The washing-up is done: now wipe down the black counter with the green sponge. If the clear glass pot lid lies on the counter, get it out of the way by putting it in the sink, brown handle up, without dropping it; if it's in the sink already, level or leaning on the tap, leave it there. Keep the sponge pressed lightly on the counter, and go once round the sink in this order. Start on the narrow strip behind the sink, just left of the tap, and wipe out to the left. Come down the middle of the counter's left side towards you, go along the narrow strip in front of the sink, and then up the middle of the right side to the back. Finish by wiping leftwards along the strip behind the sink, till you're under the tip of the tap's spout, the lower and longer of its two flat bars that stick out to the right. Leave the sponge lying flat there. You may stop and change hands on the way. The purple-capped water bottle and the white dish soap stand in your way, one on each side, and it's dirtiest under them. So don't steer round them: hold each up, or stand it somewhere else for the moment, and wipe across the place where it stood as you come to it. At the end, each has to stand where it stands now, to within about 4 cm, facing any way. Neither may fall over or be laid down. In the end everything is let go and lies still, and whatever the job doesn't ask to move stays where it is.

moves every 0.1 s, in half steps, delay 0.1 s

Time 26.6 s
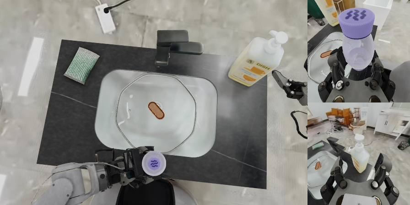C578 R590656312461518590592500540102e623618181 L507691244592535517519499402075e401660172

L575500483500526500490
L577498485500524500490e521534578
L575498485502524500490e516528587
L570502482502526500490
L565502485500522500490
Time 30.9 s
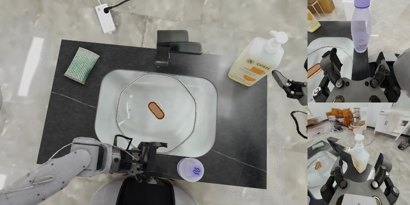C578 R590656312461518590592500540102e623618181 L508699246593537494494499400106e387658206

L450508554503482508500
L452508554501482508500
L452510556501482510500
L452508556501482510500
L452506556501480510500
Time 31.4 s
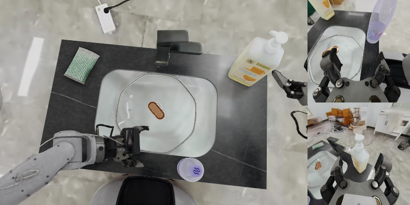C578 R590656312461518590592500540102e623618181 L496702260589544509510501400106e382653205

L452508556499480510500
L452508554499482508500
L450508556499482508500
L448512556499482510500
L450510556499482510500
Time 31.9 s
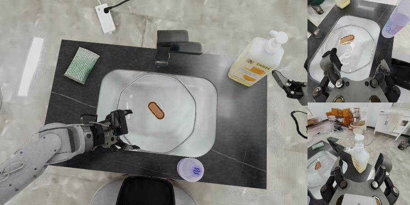C578 R590656312461518590592500540102e623618181 L485703274583551523526501404106e379650205

L450510558499480510500
L450508560499480508500
L450508558499482508500
L450508558499482510500
L450506558499480510500e506508501
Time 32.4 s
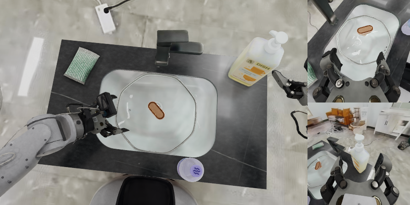C578 R590656312461518590592500540102e623618181 L473706288574558536542503409106e378649206

L450506560497480508500e510510503
L452506558497480506500
L452506560497482508500
L452506560497482508500
L452504560497480506500
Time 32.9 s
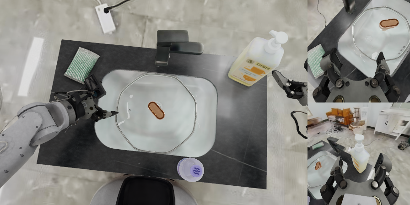C578 R590656312461518590592500540102e623618181 L461708302562564545556504417106e380650209

L452504558497480506500
L452504558497480506500
L452506560497480506500
L452506560497482506500
L452504560495482507500
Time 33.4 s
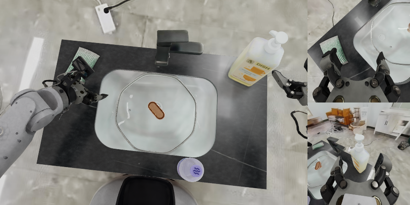C578 R590656312461518590592500540102e623618181 L449711316550570552569505428106e383652214

L452504560495480507500
L456502557497480506500e525512525
L474502535498488504500e518510514
L477500531498490502500
L473504531496490504500
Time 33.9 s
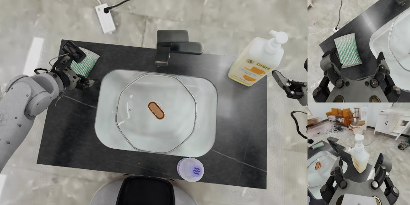C578 R590656312461518590592500540102e623618181 L440712327539574555578506438106e387654220

L473502531496490504500
L481502524498492502500
L484502518498494502500
L488504516498496502500
L489502513498496502500
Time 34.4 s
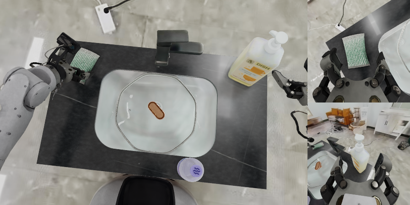C578 R590656312461518590592500540102e623618181 L435712334533576556582506443106e389654223

L491502509
L493502509498496500500
L493502509
L493502509500496500500
L493502507
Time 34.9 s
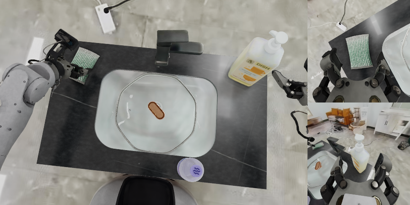C578 R590656312461518590592500540102e623618181 L433713336531576556584506446106e390654225

L496502504
hold
hold
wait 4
L502514504
L507528507
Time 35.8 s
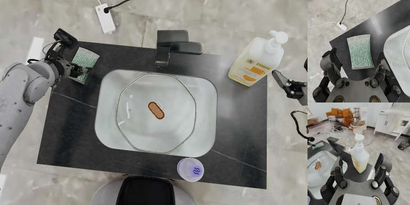C578 R590656312461518590592500540102e623618181 L432714337531576557584507446106e391654226

L506524501
L506522501
L503522506
L506526503
L504518504
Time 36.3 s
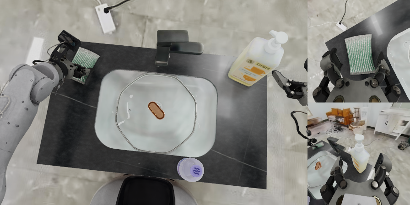C578 R590656312461518590592500540102e623618181 L434720338531576557584506446106e393655227

L504514504
L502512504
L502512502
L502512502
L504512502
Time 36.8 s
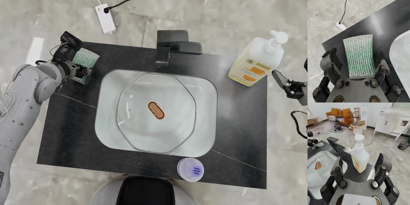C578 R590656312461518590592500540102e623618181 L434723339531576557584506446106e395656229

L504510502
L502506500
hold
hold
hold
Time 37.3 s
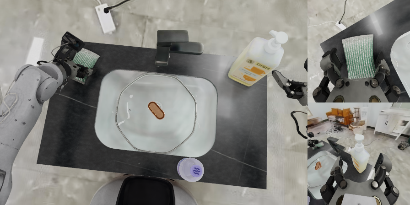C578 R590656312461518590592500540102e623618181 L434724339531576557584506446106e396656229

L500502498498502502460
L500500500498502502460
L500500500500500500466
L500500500500500500484
L498502498500500500485
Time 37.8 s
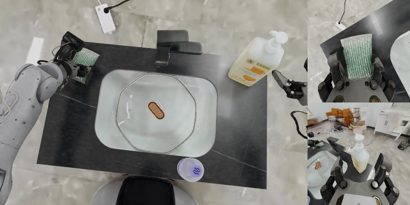C578 R590656312461518590592500540102e623618181 L435724339531577556583506445075e396656230

L498500500500500500485
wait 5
L502478500
L506456501
L531450509502496500490
L552458512502494500490
L574474514502494498490
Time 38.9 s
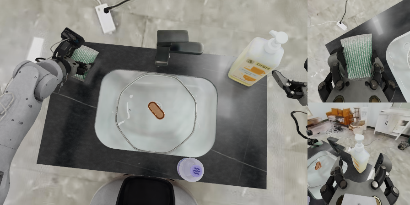C578 R590656312461518590592500540102e623618181 L438717340528577557585507448075e397656230

L576488515502494498490
L580496513500494498490
L578496515500492500490
L578496515500494500490
L580496513500494498490
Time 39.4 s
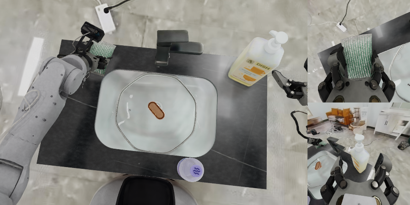C578 R590656312461518590592500540102e623618181 L456715344525577559589507454075e408658235

L576496513500492498490
L578496513500494500490
L578496515500494500490
L578496515500492500490e569500520
L574496514500492500490e568498516
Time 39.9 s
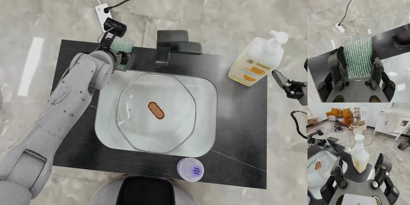C578 R590656312461518590592500540102e623618181 L474715348520577561592507461075e421659240

L568496510500494498490
L548496511
L531510507502498500490
L519522504
L514526500
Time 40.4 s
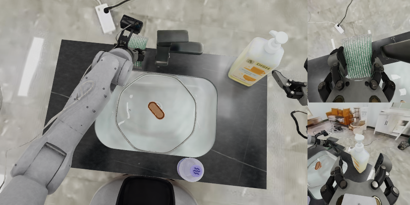C578 R590656312461518590592500540102e623618181 L484717350518577562593507465075e431658243

L512518501
L512510501
L508510501
L506510501
L504510500
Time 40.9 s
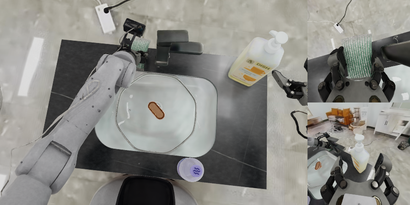C578 R590656312461518590592500540102e623618181 L485721350518577562593507465074e434658244

L506508499
L506508499
L506508499
L506504501
L506498501
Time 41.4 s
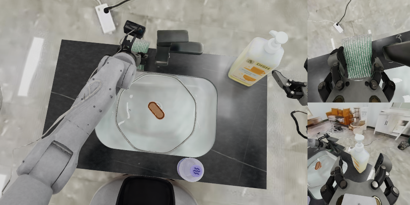C578 R590656312461518590592500540102e623618181 L485724350518577562593507465074e435658244

L506496501
L506496499
L506496499
L504498500
hold
hold
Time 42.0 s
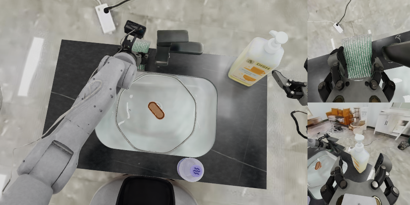C578 R590656312461518590592500540102e623618181 L485723350518577562593507465074e435657244

L502500500500498500515
L502500500500498500515
L500500500500500500511
hold
hold
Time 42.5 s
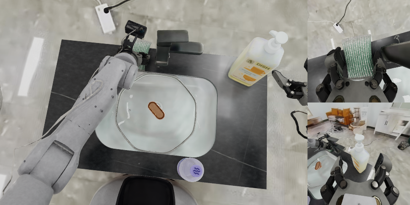C578 R590656312461518590592500540102e623618181 L486723350518576562593507465088e435658244

hold
hold
L498498500
L498494500
L500494500
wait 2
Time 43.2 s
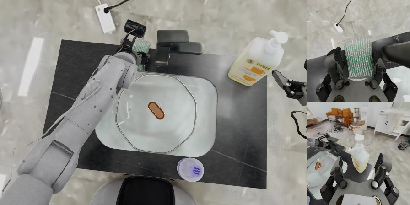C578 R590656312461518590592500540102e623618181 L486722350518576562593507465088e435657244

hold
L500502500498500500472
L500502500498500500472
L500500500500500500482
L502498500500500498491
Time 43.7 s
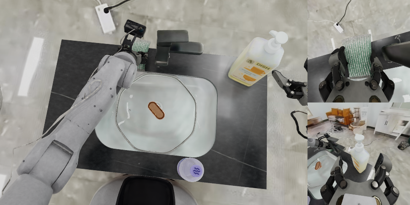C578 R590656312461518590592500540102e623618181 L485722350517577562593507465069e435657244

L502500500500500498491
L500500500500500500491
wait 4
L500504500
L500510502
L483512506
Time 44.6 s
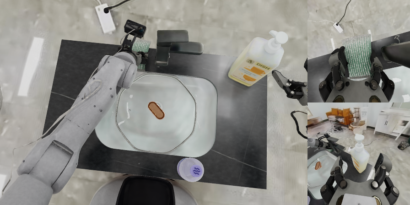C578 R590656312461518590592500540102e623618181 L486723350518577562594507465069e434658244

L462508506
L436506507
L422508503
L418508501
L418510501
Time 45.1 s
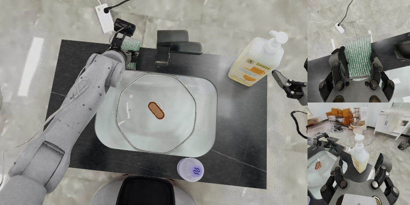C578 R590656312461518590592500540102e623618181 L473723352519576562593507464069e428658243

L418510501
L418510501
L418508501
L418510501
L416510502
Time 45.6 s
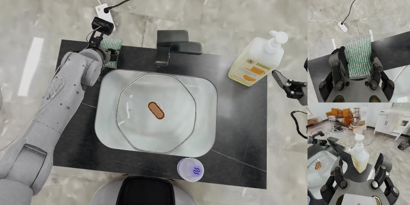C578 R590656312461518590592500540102e623618181 L455723354519576562593506464069e417658241

L415510500
L414512492
L418514483498500500490
L431512462498504500490
L441512444496506502490
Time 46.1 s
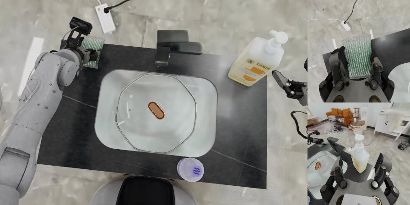C578 R590656312461518590592500540102e623618181 L438723352520575563593506463069e408657236

L464514428496508502490e458518434
L479514420496510502490e462518430
L488516417496510500490
L490516417496512500490
L492516414496512500490
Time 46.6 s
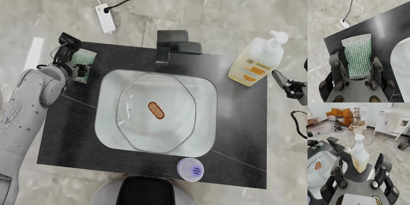C578 R590656312461518590592500540102e623618181 L433723335525576560589507455069e397659222

L494516416496512500490
L494516416496512500490
L494516414496512500490
L494516414496512502490
L496516412496512502490
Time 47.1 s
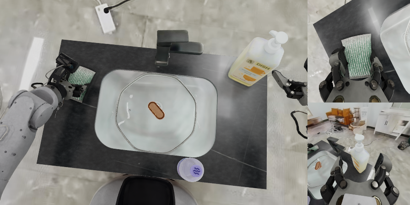C578 R590656312461518590592500540102e623618181 L431723318531575558584507446068e388657208

L496516412496512500490
L494516410494512501490e477482438
L494516412494510501490e479480440
L494516412494510501490
L494518412494512503490
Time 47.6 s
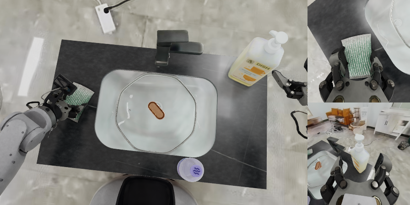C578 R590656312461518590592500540102e623618181 L431723300536575555579507439068e381651194

L494516410494512503490
L494516408494512503490
L494518408494512501490
L494516410494512501490
L494516408494512503490
